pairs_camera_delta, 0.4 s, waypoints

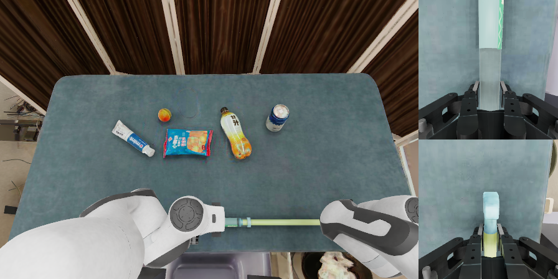R 430 272 776, 1 38 93, 0 93 -38, 17. L -45 278 791, 1 38 93, 0 93 -38, 27. Camera 859, -1 -38 -93

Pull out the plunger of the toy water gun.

R: position x=-1 y=+0 z=-2 rotation rx=-0.1 ry=-0.4 rz=-0.5 grip=-17 | L: rotation rx=+0.0 ry=-0.2 rz=-0.2 grip=-26
